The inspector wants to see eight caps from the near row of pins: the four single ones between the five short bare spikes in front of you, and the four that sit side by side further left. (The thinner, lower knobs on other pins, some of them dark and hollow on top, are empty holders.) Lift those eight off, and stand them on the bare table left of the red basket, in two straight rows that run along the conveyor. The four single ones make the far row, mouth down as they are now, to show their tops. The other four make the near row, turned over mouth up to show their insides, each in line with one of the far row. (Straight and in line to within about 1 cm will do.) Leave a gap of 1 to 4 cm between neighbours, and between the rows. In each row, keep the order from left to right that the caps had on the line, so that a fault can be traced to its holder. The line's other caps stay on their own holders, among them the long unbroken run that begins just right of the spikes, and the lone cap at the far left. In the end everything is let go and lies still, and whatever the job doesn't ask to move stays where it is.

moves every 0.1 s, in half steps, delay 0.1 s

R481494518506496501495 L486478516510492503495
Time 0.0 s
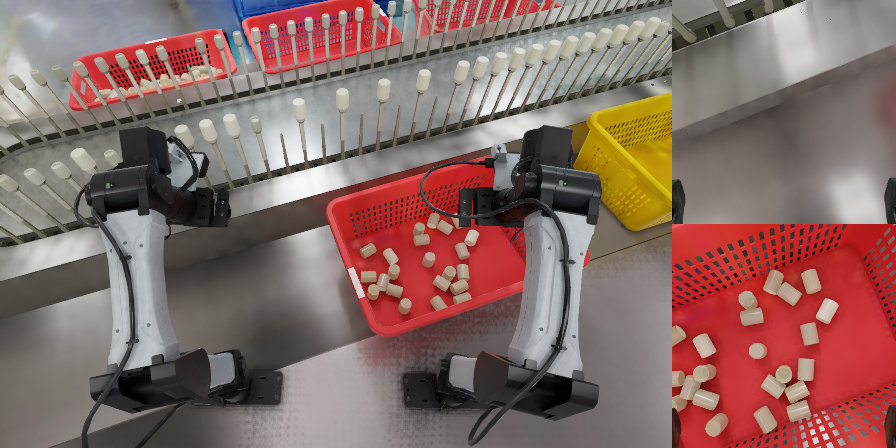C557 R564648350498588548600503500098 L427647351502586550600500497098

R465488534512494502495 L469458532518486504495
R465488536512494502491 L469452536519486507491
R456488540514496504491 L469452532519486507491
R447486551515494506491 L472456528518486504491
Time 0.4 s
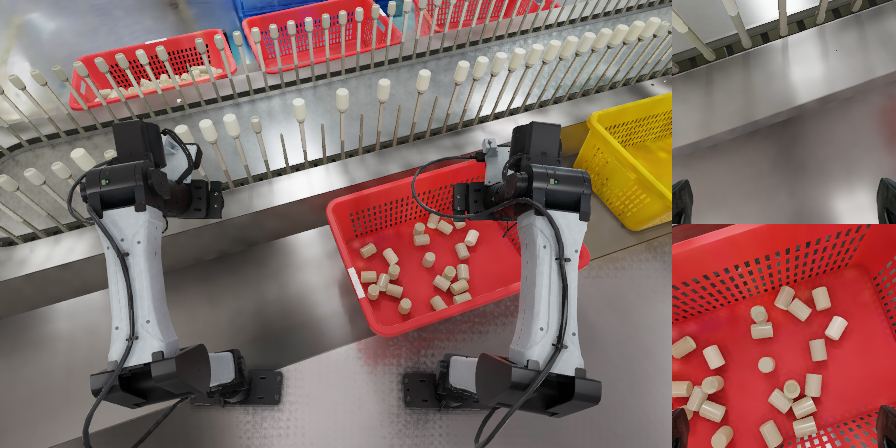C557 R559646355495584553600502505086 L424643355498583556600502502086

R440484556517494506491 L470454528518486504491
R438486556517494506491 L470454530518486504491
R438482556517496506491 L472454530518486504491
R440484554517496506491 L472456528517486506491
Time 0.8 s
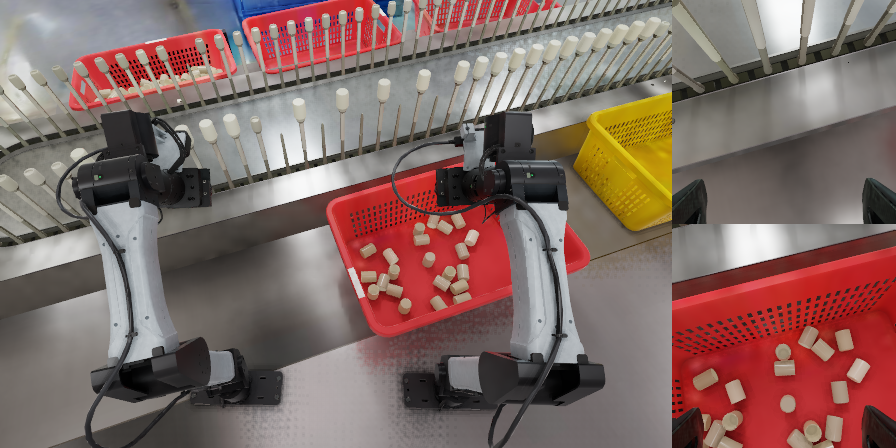C557 R548643365490577562599503513073 L421638359493578562600503508073

R440484556517496506491 L472454526517486506491
R440482558517494506492 L470454526518486504491
R440482554517494506500 L470454526518486504491
R438478556519492507500 L470454526518486504491
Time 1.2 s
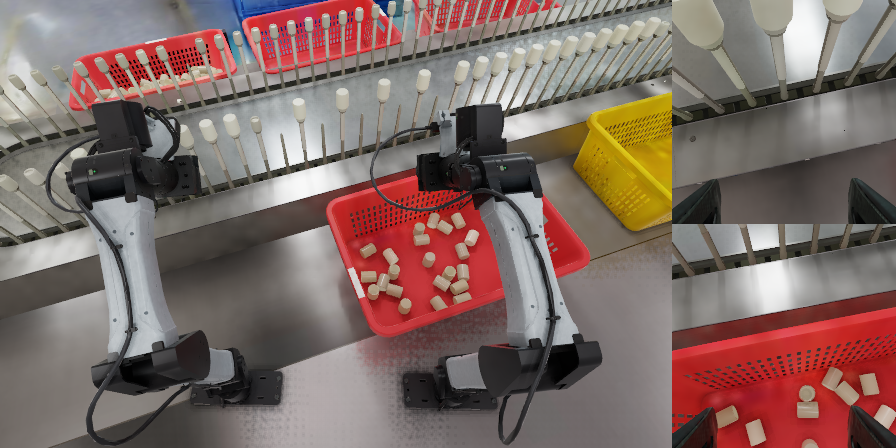C557 R538641375484571569598504519062 L417633363487573567599504515059

R436472556522492505500 L470452526520486505491
R436472552520492505500 L470452526520486505491
R436472554520490505500 L468452524518486504491
R436466556521490507500 L468452524518484504494
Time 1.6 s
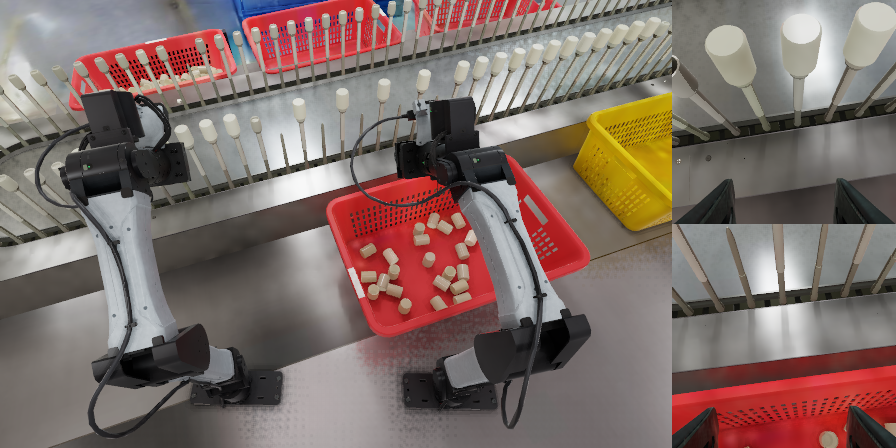C557 R528640385479563575597503525062 L414627367482568571598504521046

R441464550521490507500 L471454522518486504500
R437464550522490505500 L471452522518486504500
R434462552524488505500 L469450522520484505500
R437464548522488505500 L471452522518486504500
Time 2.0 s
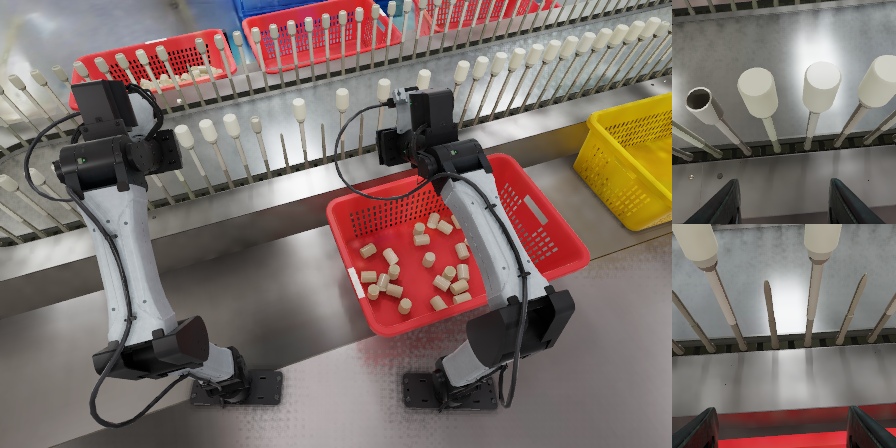C557 R518636394472554580595502532062 L410622371476561575596503527044

R441468544520488503500 L476480525510490499500
R446468541518488502500 L482500530505492497500
R449466535518488502500 L488514531503496494500
R456468528516490502500 L490516527501496494500
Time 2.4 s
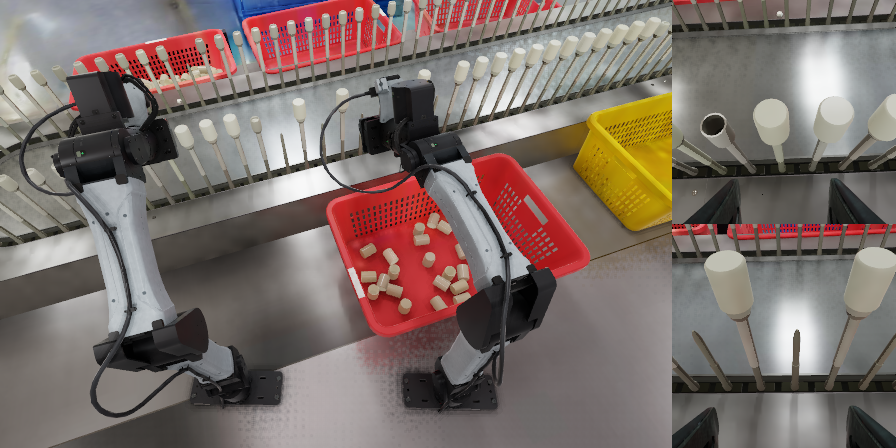C557 R510635401468547582593501536062 L408621375474559576595501531044

R463472521514490502500 L493516519499498494500
R469472518514494502500 L494512515
R473472519512496502500 L494508511
R474472517512498504500 L497502508
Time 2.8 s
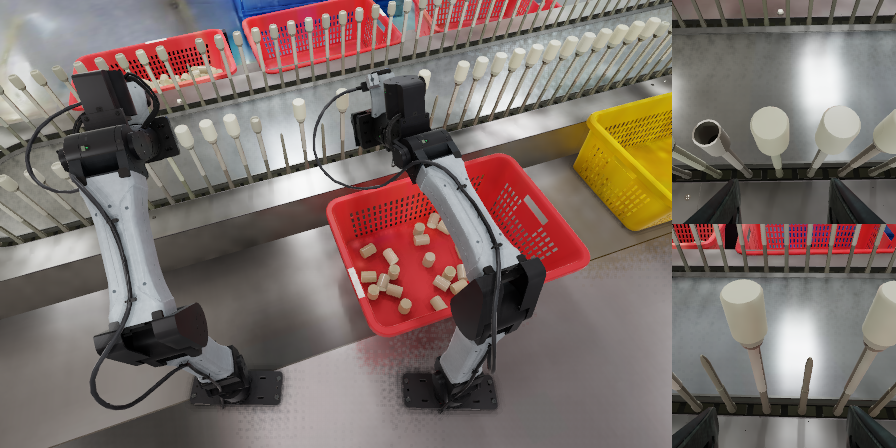C557 R507634405466544583592500538062 L407623377474561575595500532044

R475474517512498504500 L497498504
R479476517510500503500 L497498504
R481476518510500503500 L497498504
R484476516510502503500 L497498504
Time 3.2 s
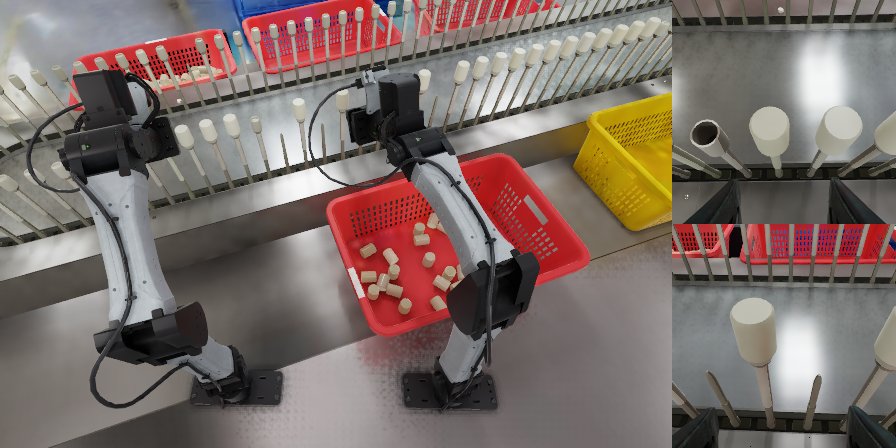C557 R505633407465541584592499538062 L407623377474561575595500532044

R486476510508500503500 L497498504
R487476504508500503500 L499498504
R490476503506500503500 L499498504
R490478503506500503500 L501498504
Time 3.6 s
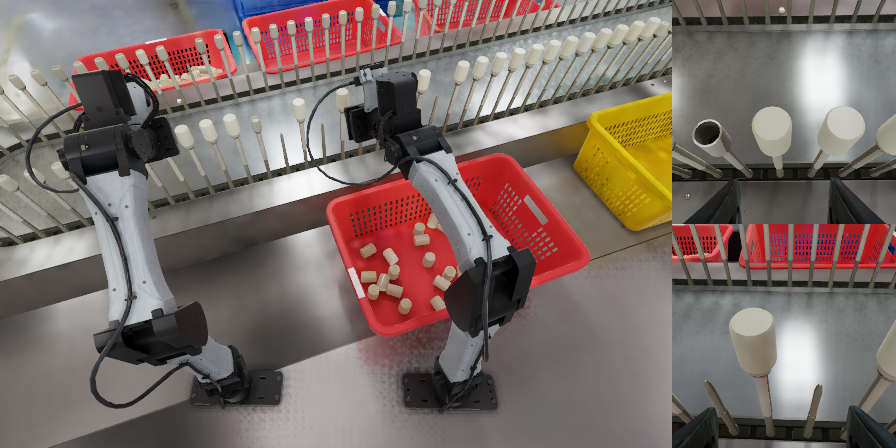C557 R504633408466540585592499538062 L407623377474561575594500533044

R490478503506500503500 L501498504
R490482503 L501498504
R490484501 L501498504
R490482501 L501498504
R490484501 L501498504
R488484500
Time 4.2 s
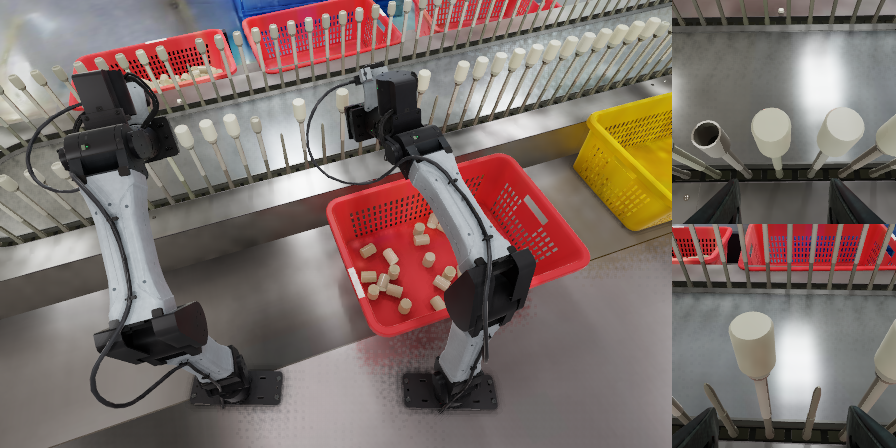C557 R504632408466540585593499538062 L407623377474561575595499533044

R490484501
R490484501 L500494500
R490484501 L500494500
R490484501 L500494500
R490484501 L500494500
R492484503 L500494500
R494486503 L500494500
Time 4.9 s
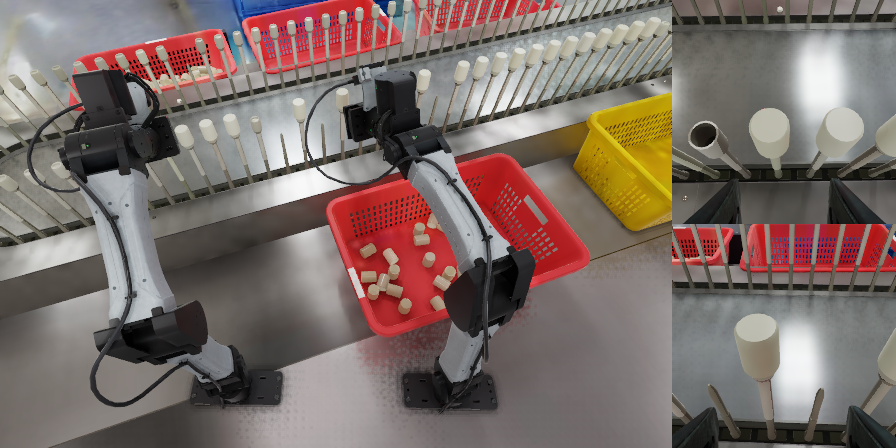C557 R503631408465539585592499538062 L407624378475561575595499532044

R498494502 L500494500
L500494500
L500494500
L500494500
L500496500
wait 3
R473500490502494502500
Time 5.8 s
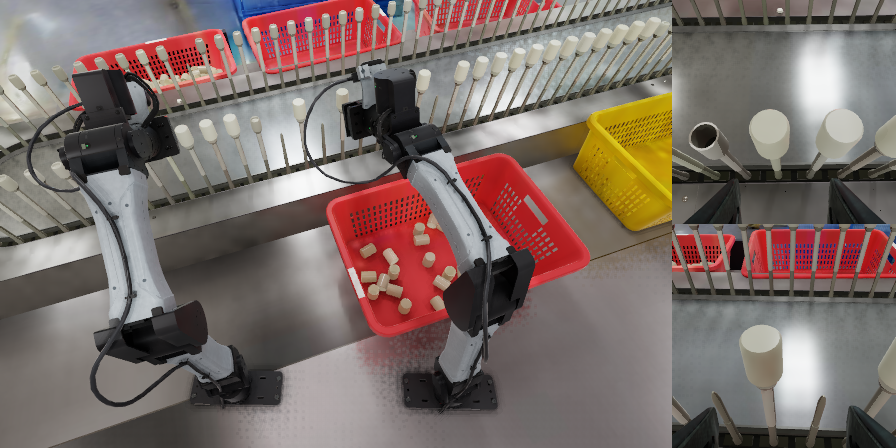C557 R503630408465538586592499538062 L407623378475561575595499532044

R446498480504488503500
R423502469502482502500
R420508465500480500500
R437512471500484500500
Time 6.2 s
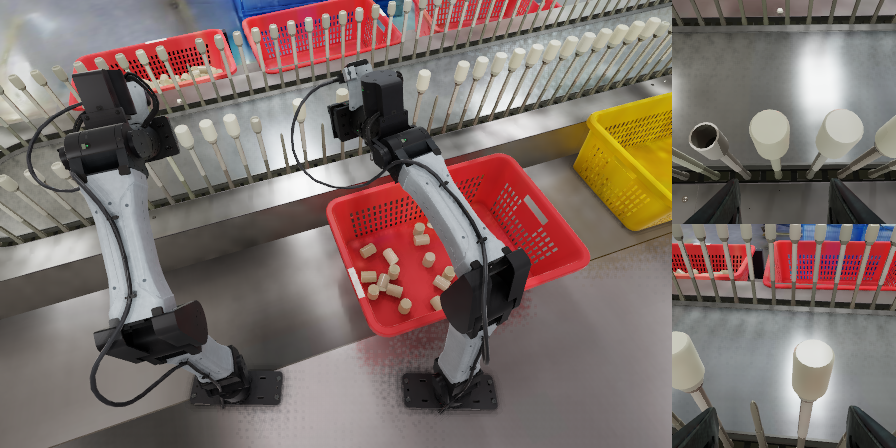C557 R492627405457534584589499546062 L407623378475561575595499532044

R437514477500484500500
R430520478498482498500
R436524483496482497500
R442524508498486498500
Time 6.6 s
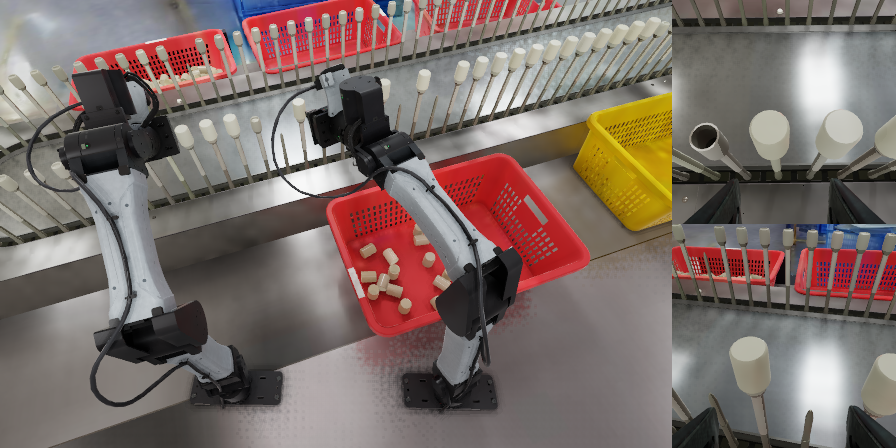C557 R480629401450533580585499553062 L407623378475561575595499532044

R454514528502490498500
R459508531504492499500
R464508525502492498500
R471504520502492498500
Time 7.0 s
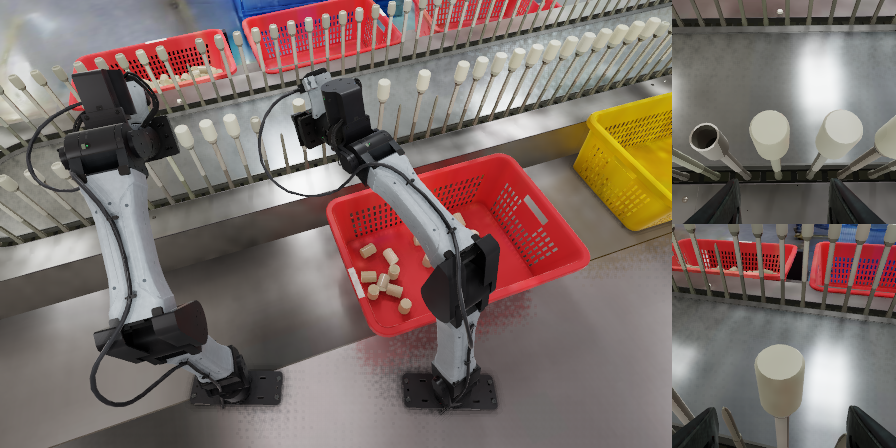C557 R474633406449533579584499555062 L407623378475561575595499532044

R477500517502492498500
R482502514502492498500
R487504506500492498500
R491506507500496498500
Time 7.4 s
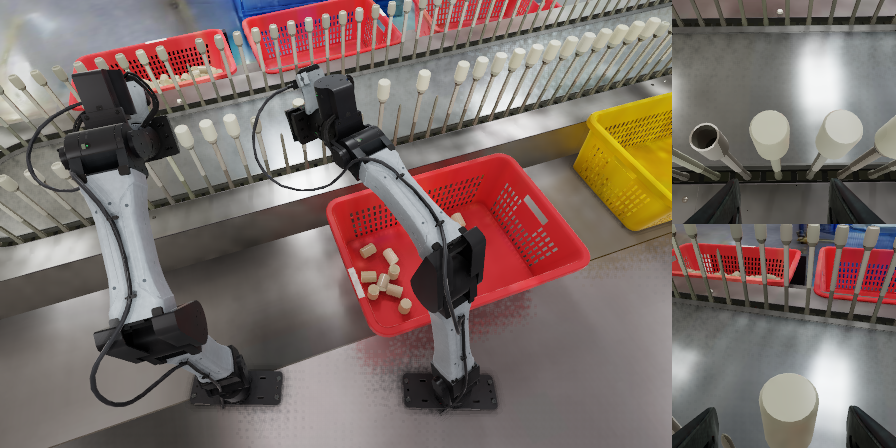C557 R471633410448532579583499555062 L407623378475561575595499532044

R495504509
R496504512500500498500
R496506516498502498500
R498506514
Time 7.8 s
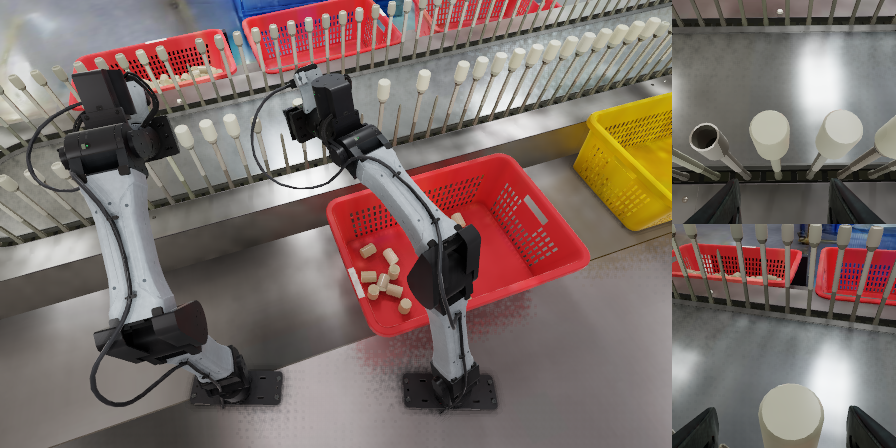C557 R470633412448532579583500555062 L407623378475561575595499532044

R501506508
R503506505
R504502503
R504502503
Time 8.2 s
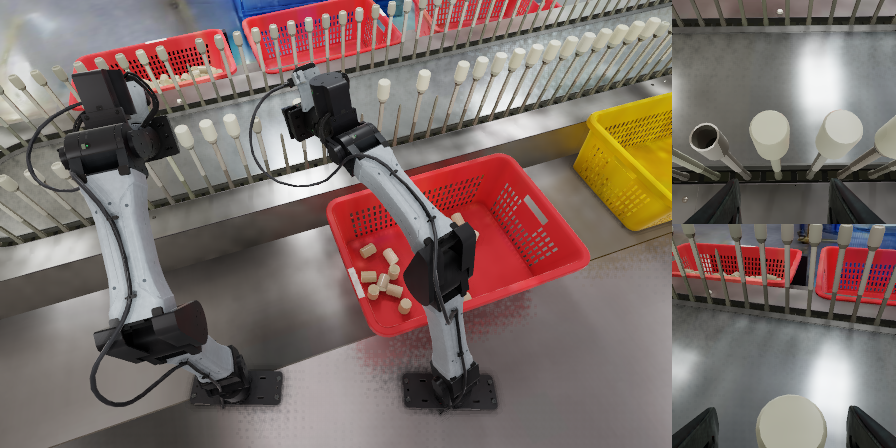C557 R469633413448532579583499555062 L407623378475561575595499532044

R504504501
R504506501
R504506501
R504506501
R504506501
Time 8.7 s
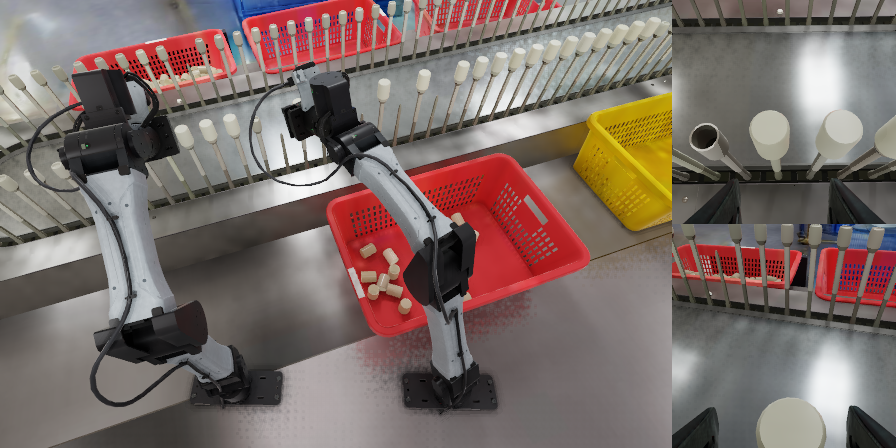C557 R469633413448532579583499555062 L407623378475561575595499532044

R504504501
R504502503
R504502503
R504500503
R504500503
hold
R504502503
hold
R504502503
R504502503
R504502503
R504502503
R504502503
hold
R502502502500502500495
R500502500500500500495
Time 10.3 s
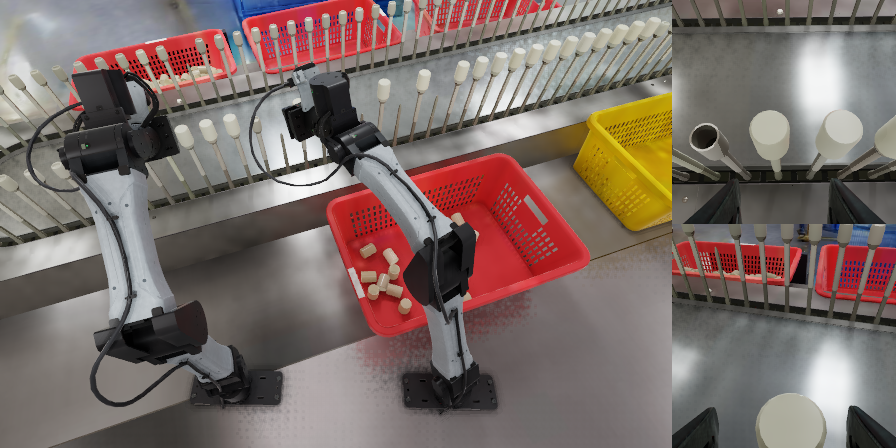C557 R469634412448533579583499555059 L407623378475561575595499532044

R502502500500500500491
R502502502500500500491
R500502500500500500491
R500502500500500500491
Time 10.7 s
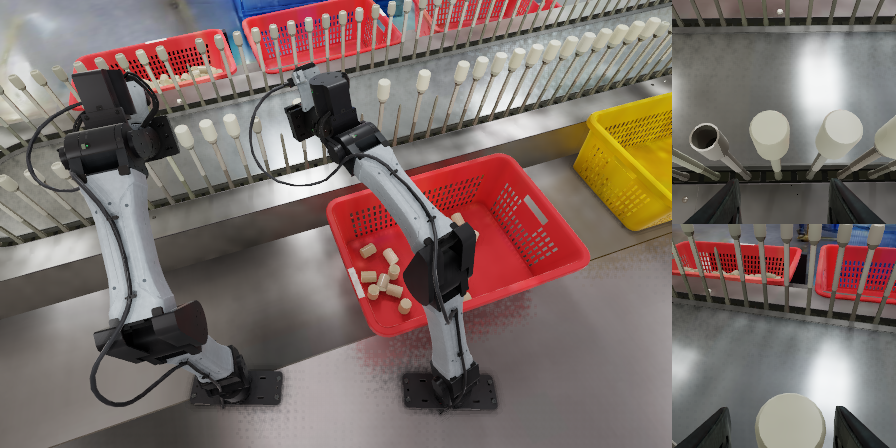C557 R469634412448533579583499555047 L407623378475561575595499532044

R500502500500500500491
R500502500500500500491
R502502500500500500491
R502502500500500500491
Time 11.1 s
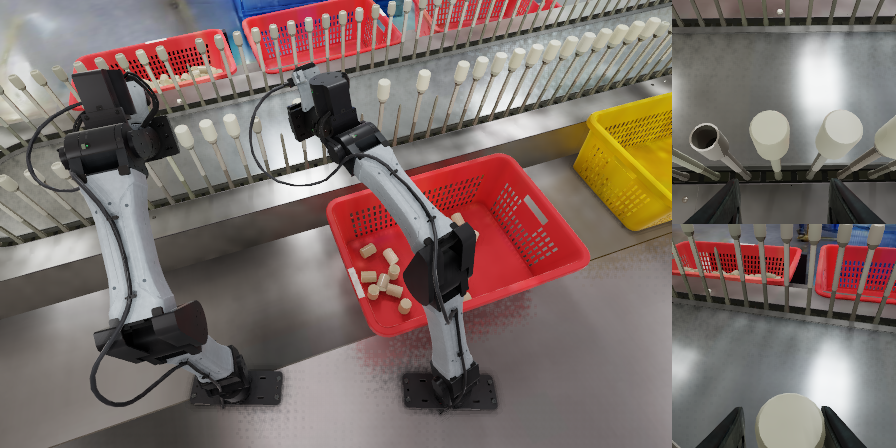C557 R470634413448533579584499555033 L407623378475561575595499532044

R500502500500500500491
R498502500500500500491
R498502500500498500491
R498502498500498500495
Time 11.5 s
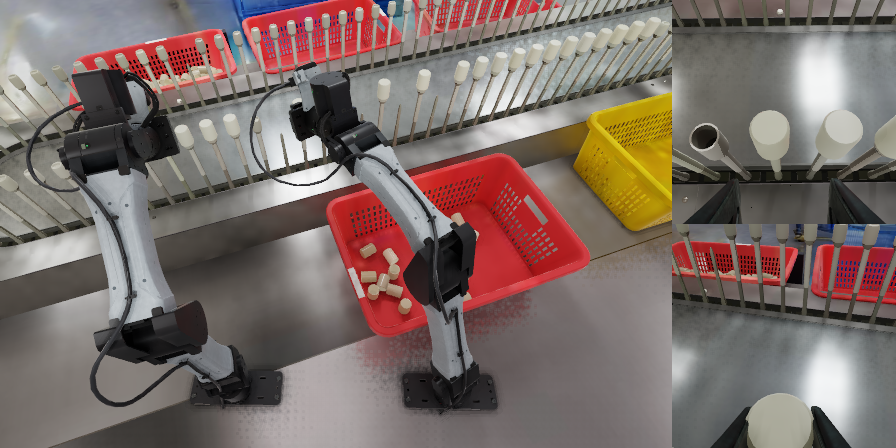C557 R470634413449533580584499554027 L407623378475561575595499532044

R496502497500498500495
R498502498500498500495
R498502498500498500506
R496482497504498503500
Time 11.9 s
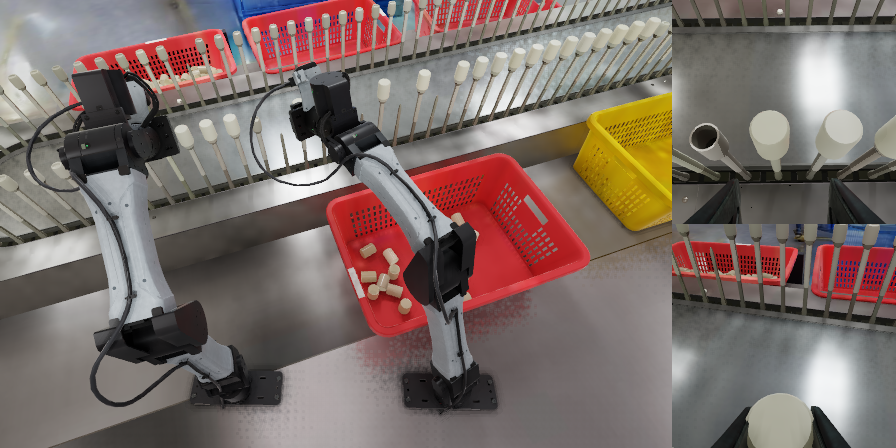C557 R470634413449533580584499554027 L407623378475561575595499532044

R498462498505498505500
R503440490511498508500
R509426481517498510500
R504432454517496510500
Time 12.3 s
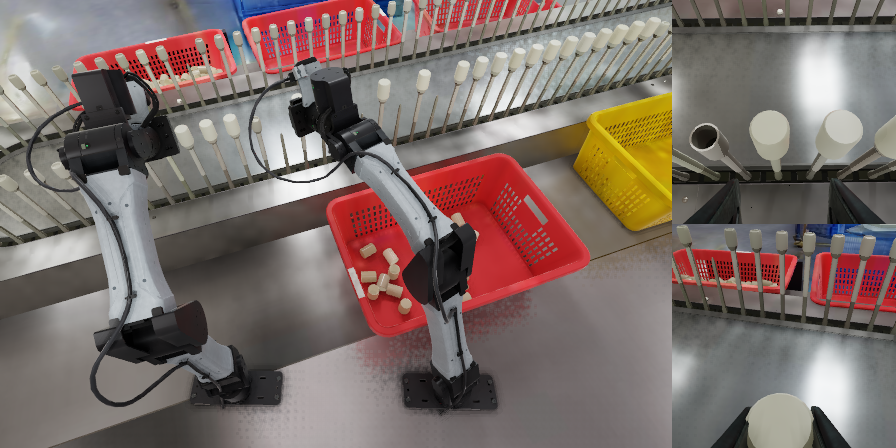C557 R470630413449531580584499554027 L407623378475561575595499532044

R502426426518494513500
R499424417517492510500
R481440403511488508500
R469460403507486505500
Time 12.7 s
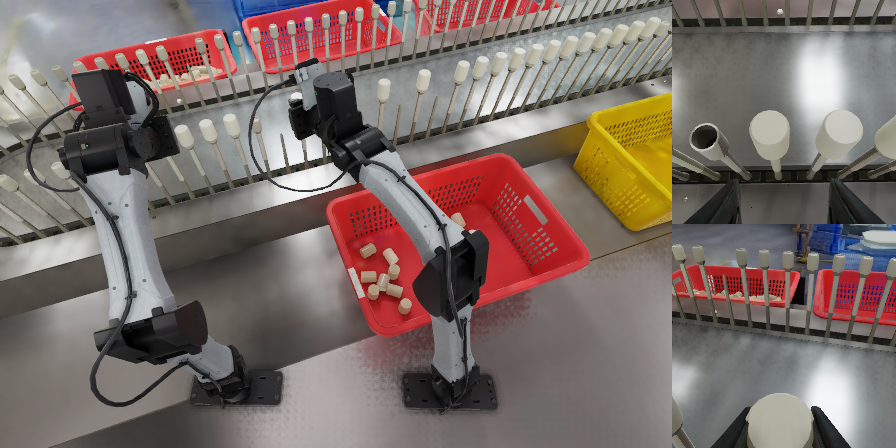C557 R469623405446522581583499556027 L407623378475561575595499532044

R461484402502484502500
R474488426500490500500
R476488428502492502500
R476492422502492502500
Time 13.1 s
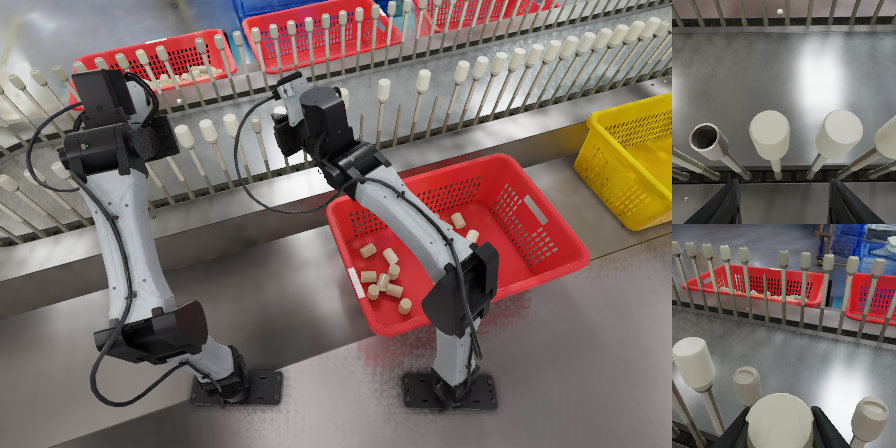C557 R462625394440524576578498562027 L407623378475561575595499532044

R468494411502490502500
R476488426501492504500
R477494434501494504500
R476504436501496504500
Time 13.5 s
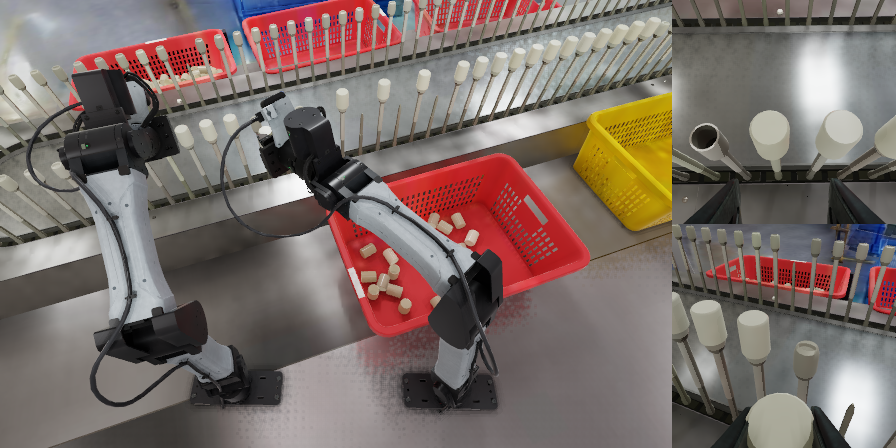C557 R455628383436525573575498567027 L407623378475561575595499532044

R468516427500496502500
R476510440
R477510444499498504500
R477512446499498504500
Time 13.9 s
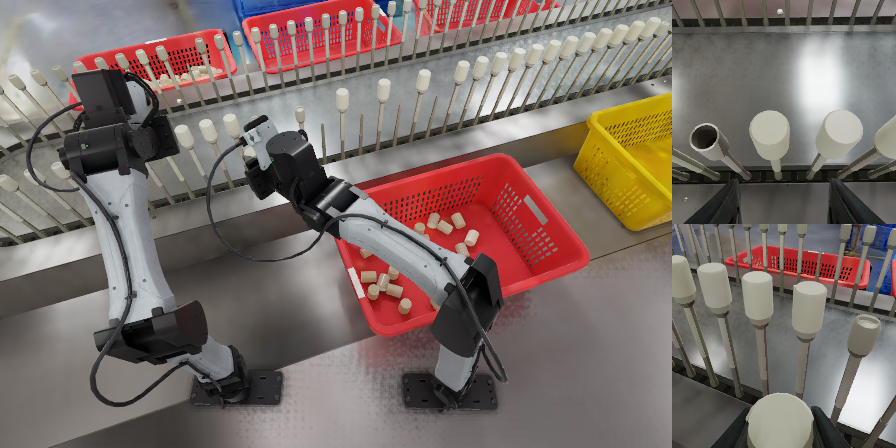C557 R448634375434527570572497569027 L407623378475561575595499532044

R470522437
R479514447
R479518449497498504500
R477520450497498504500
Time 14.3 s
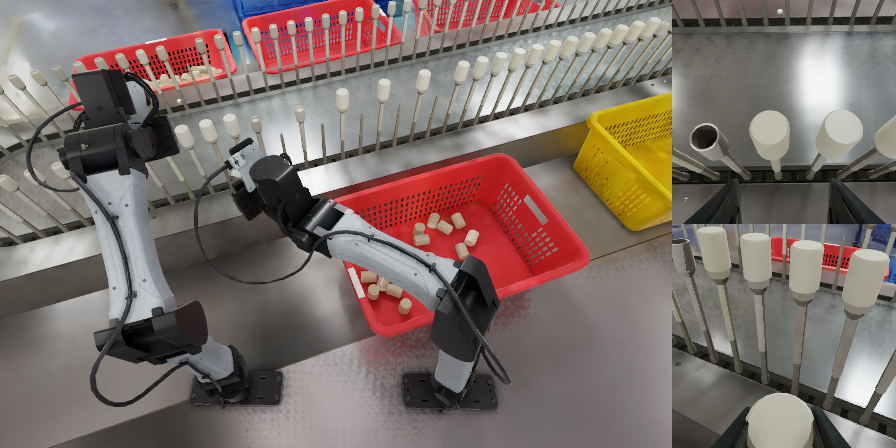C557 R442641367433529568570497571027 L407623378475561575595499532044

R468530441
R475526450498498502500
R474538454496498499500
R471546458496498499500
